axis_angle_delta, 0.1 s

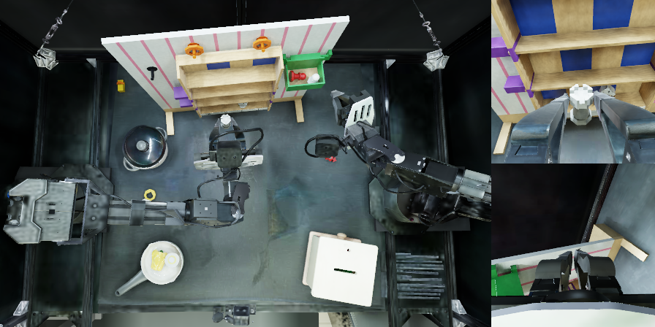R 238 -226 201, 79 36 -50, -46 -21 -86, 0. L 182 36 190, 97 8 -24, 8 -100 -2, 22. Camera 15 -2 855, 11 -1 -99, 0 -100 1

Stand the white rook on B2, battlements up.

left position: 1.3 0.1 0.2; rotation: -0.10 -0.94 0.32 1.5; gripper: 0.0
